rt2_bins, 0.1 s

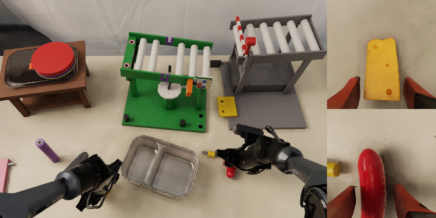R 286 -231 29, 19 16 -97, -20 -96 -20, 44. L 215 172 35, 10 16 -98, 79 -61 -2, 48. Camera -2 -8 849, 51 -1 -86, -2 -100 0

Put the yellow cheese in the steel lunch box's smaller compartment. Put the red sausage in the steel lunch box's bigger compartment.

0 128 128 128 127 127 128 179 128 128 128 128 129 128 170
